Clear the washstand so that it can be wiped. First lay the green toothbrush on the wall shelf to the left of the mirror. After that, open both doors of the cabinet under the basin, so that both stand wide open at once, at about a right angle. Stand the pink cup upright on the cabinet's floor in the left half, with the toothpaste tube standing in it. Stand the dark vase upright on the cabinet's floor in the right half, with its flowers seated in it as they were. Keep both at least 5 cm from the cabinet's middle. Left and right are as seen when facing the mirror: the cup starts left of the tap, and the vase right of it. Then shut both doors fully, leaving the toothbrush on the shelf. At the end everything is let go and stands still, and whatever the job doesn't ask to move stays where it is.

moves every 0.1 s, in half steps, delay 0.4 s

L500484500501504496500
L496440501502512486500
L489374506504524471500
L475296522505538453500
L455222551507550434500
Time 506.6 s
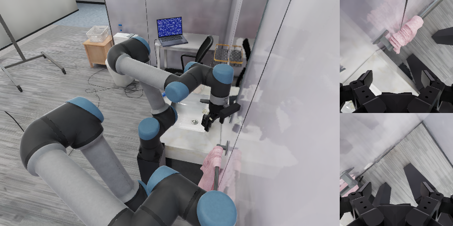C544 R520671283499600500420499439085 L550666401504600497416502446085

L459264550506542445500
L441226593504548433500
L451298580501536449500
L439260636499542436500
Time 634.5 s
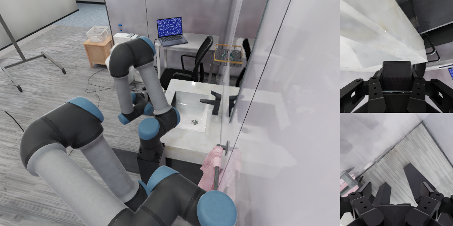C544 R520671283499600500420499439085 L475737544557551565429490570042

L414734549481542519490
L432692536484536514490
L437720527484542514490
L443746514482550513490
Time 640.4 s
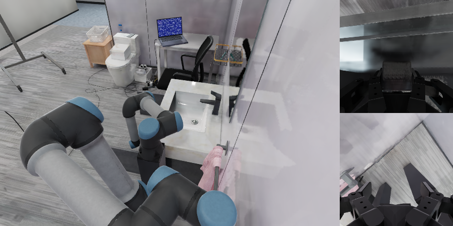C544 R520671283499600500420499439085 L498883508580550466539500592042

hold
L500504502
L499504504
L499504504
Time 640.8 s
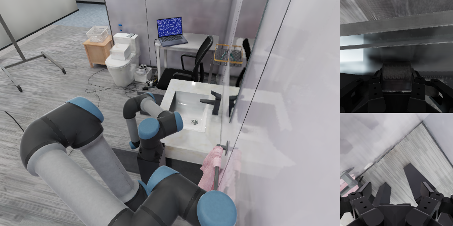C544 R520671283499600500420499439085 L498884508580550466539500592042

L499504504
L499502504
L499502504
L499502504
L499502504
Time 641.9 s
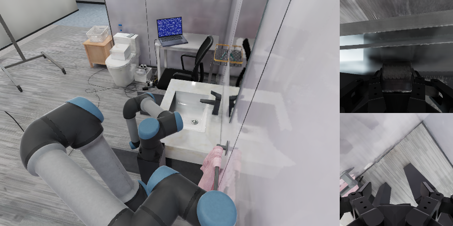C544 R520671283499600500420499439085 L498884508580550466539500592042

L468496515
L464496515
L460494518
L456492520
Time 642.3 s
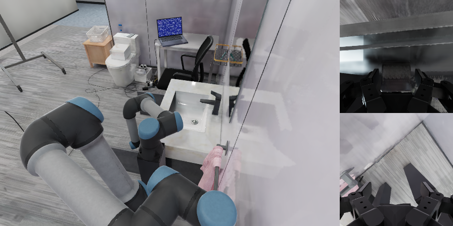C544 R520671283499600500420499439085 L497884508580550466539500592063

L453490523
L457490522
L455486523
L457484522
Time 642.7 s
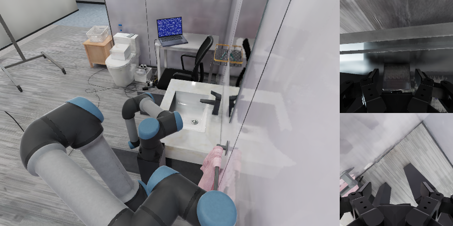C544 R520671283499600500420499439085 L493883510580549466539500592063

L456482520
L458480520
L460476520502500502476
L460470520502500502476
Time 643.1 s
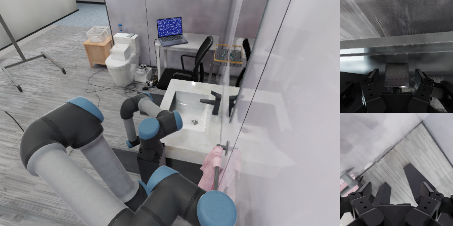C544 R520671283499600500420499439085 L489882512580549466539500592063

L462466520502500502476
L466466515
L469462513500500500460
L471460512500500500461
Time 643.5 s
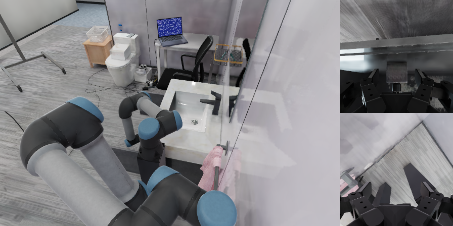C544 R520671283499600500420499439085 L485880514580550466539500592055

L473458512500500500461
L475460510500500500461
L481470509500500500476
L487478506500500500491
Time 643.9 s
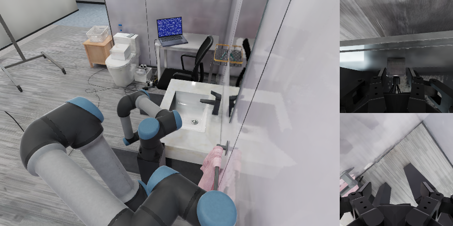C544 R520671283499600500420499439085 L482876515580550466539500592039

L490486503
L494492503
L494494501
L496494501
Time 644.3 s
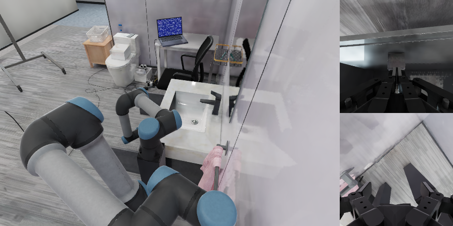C544 R520671283499600500420499439085 L479872516580550466539500592001

L496496501
L496496503
L496496503
L496496503
L496496503
L496496503
L496496503
L496496503
L496496501
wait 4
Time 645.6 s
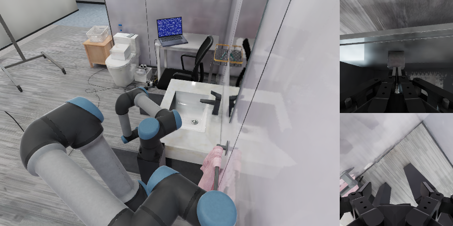C544 R520671283499600500420499439085 L479872517580550466539500592001

hold
L494494501
L472474502502498502499
L440442503507496505499
L401402500509492509499
L365360489514488512499
L336322471516486514499
L366352471512488512499
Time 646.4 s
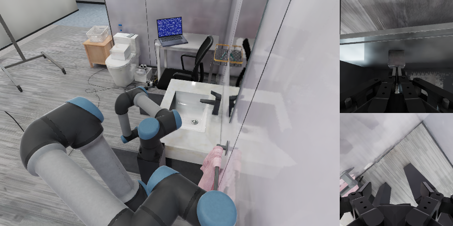C544 R520671283499600500420499439085 L477870517580550467539500592001

L357328448514486514499
L355306422513484518499
L385342432510488515499
L385316404511486519499
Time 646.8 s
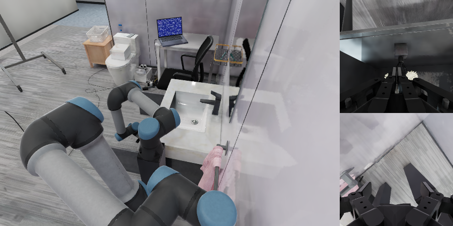C544 R520671283499600500420499439085 L458850515578556474534496594001

L395298376511484521499
L422336394509486517499
L434318368509484519499
L456312351507482521499
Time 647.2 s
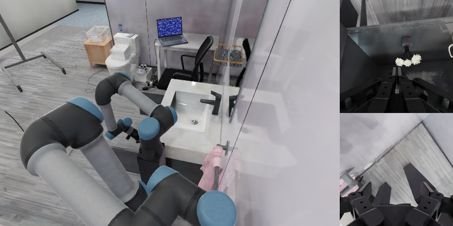C544 R520671283499600500420499439085 L444832508576562481529494595001

L480302333505482523499
L493346366503486520499
L517352364501486520499
L536366372501486520499
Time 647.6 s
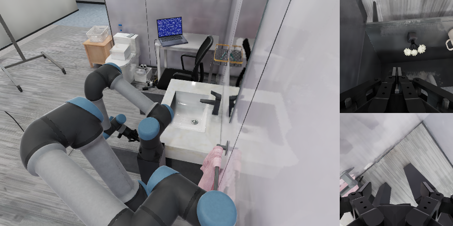C544 R520671283499600500420499439085 L434810493572568488524492597001

L553374375499484518499
L562386386499486518499
L563408406498488514499
L553434432497490510499
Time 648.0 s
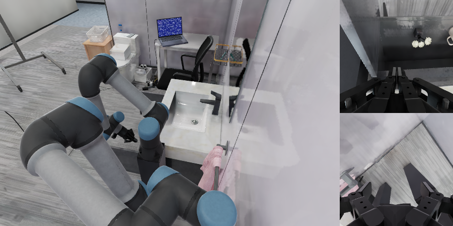C544 R520671283499600500420499439085 L434790475566574494518492598001

L536460458499494506499
L521478477
L510490488
L503496495
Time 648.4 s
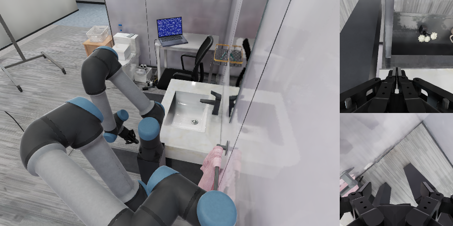C544 R520671283499600500420499439085 L441776462561579497513494599001

hold
hold
L488512498498502502499
L454542490499510504499
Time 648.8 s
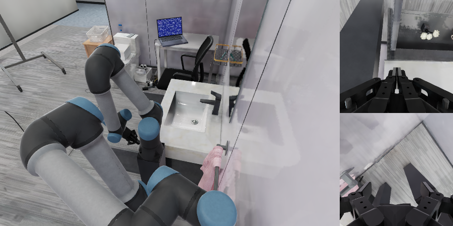C544 R520671283499600500420499439085 L443774459560580498511494599001

L415590482497518507499
L381640475495528509499
L366680469493532509499
L374694468493534509499
L403672472493528509499
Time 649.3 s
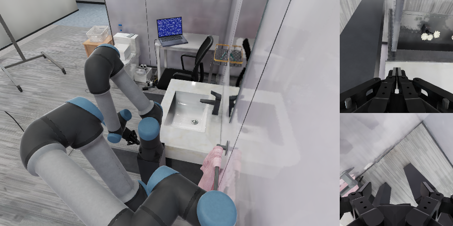C544 R520671283499600500420499439085 L440776459560580496513495599001

L437626481495520507499
L464580489497512505499
L481544495498506502499
L492522499
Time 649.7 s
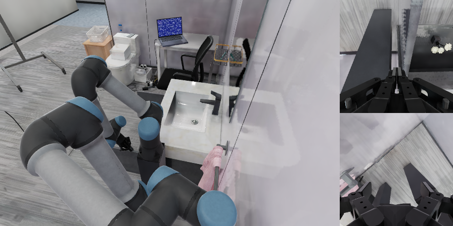C544 R520671283499600500420499439085 L424799455555582486527499596001

L496512501
L498506500
L498504500
hold
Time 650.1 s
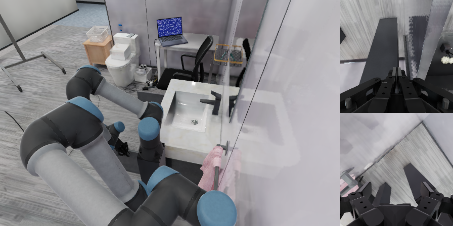C544 R520671283499600500420499439085 L421806453553583483531500595001

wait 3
L502502514
L504502526
L507500535
L508500541
L511500545
L515498546500498498499
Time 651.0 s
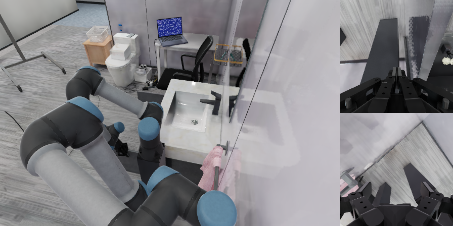C544 R520671283499600500420499439085 L420806454553583483531500595001

L517498548
L519498546
L524498541
L528498538500498498499
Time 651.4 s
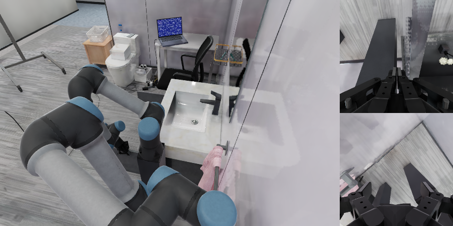C544 R520671283499600500420499439085 L422806459553583482531500595001

L533498536
L535498533499498496499
L539498533
L541498530499496496499
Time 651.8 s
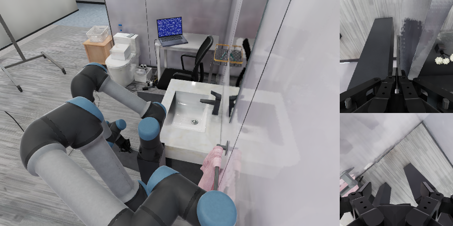C544 R520671283499600500420499439085 L425806464554582482531500595001

L543498530499496496499
L543498530499496496499
L545498530499496494499
L545498532499496494499
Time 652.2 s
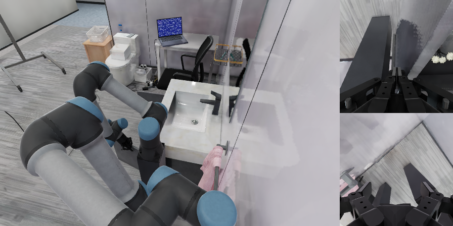C544 R520671283499600500420499439085 L428806468555582483530500595001

L545498532499496494499
L545498532499496494499
L545498532499496496499
L545498532497496496499
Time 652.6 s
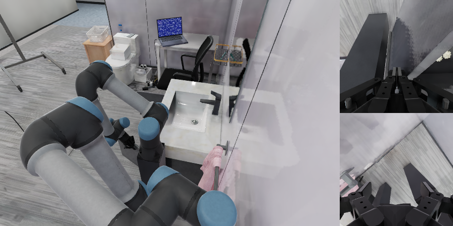C544 R520671283499600500420499439085 L432806472556581483529500596001

L545498532497496496499
L543498530497496494499
L543498530499496494499
L543498530499496494499
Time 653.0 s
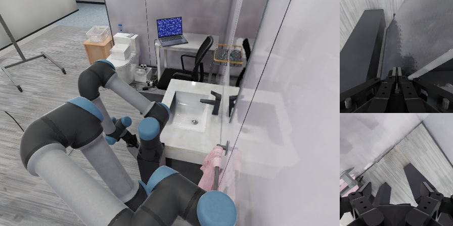C544 R520671283499600500420499439085 L437806476558580484527500596001

L543498532499496494499
L541498532
L541498532
L541498532499498494499
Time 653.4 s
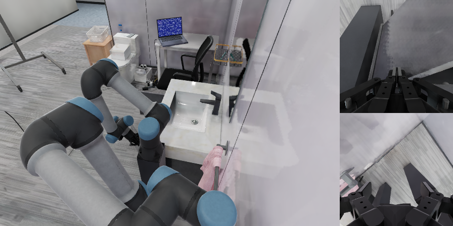C544 R520671283499600500420499439085 L442806479559579484526500597001

L543498530499498494499
L543498530499498494499
L543498530499496494499
L543498530499496494499
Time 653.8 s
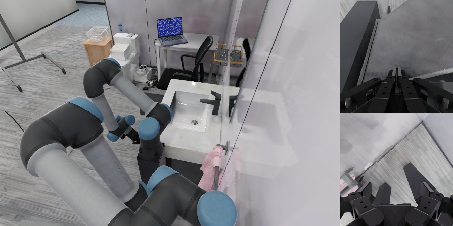C544 R520671283499600500420499439085 L446806483561578484525500597001

L543498530499496494499
L541498528499498494499
L531500522
L531500520
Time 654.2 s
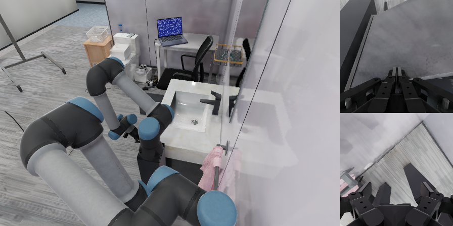C544 R520671283499600500420499439085 L451806486563576484524500597001

L529500520499498496499
L529498520
L529498518
L527498518
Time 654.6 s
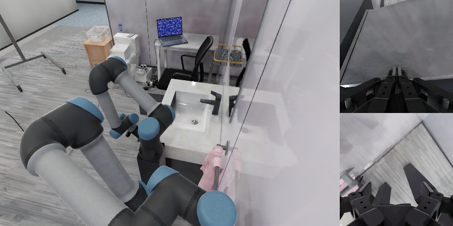C544 R520671283499600500420499439085 L455806489564575485524500597001

L525498517497498496499
L522500513
L520500513
L518500512
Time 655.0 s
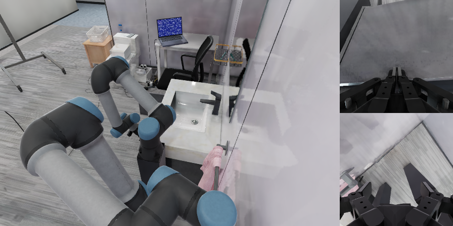C544 R520671283499600500420499439085 L458806491565574485523500597001

L518498512
L516498510
L515498508
L513498508
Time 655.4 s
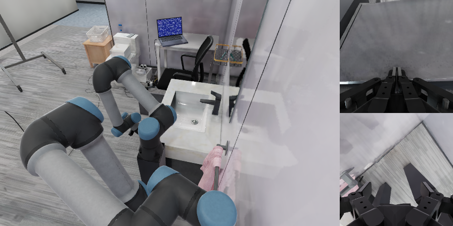C544 R520671283499600500420499439085 L461806493566574484523500597001

L513498508
L511500508
L511500506
L509500507
